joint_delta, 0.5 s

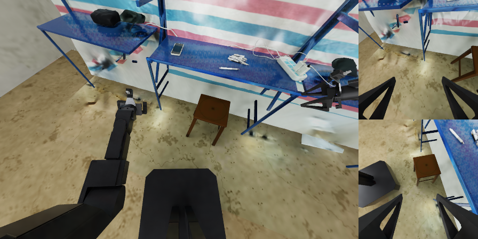R joints -54 62 44 -36 17 85 -37, 532 -556 146, 34 55 -76, 85 -52 0, 74. L joints 7 -8 0 85 1 0 -35, 611 271 17, 83 9 -55, 1 -99 -14, 99. Torso joints 60. Base. Camera 218 24 530, 48 -1 -87, -1 -100 1

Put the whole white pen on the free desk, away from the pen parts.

R500500500500500500500499 B521488521
